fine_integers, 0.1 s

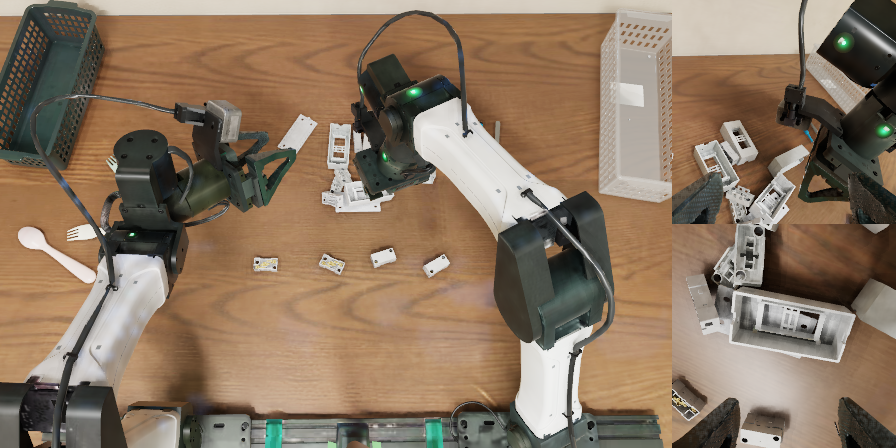R 373 -48 88, 0 14 -99, 39 -91 -13, 48. L 370 108 225, 60 -77 -24, -63 -63 45, 61. Camera 26 34 899, 33 -1 -94, -1 -100 1
37299,-4764,8751,-29397,-6002,-505,4847,36962,10756,22458,19472,-4274,12045,6104

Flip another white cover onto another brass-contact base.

39916,-1914,9676,-28851,-5222,-729,4144,36133,10914,22914,18226,-4422,11709,6948
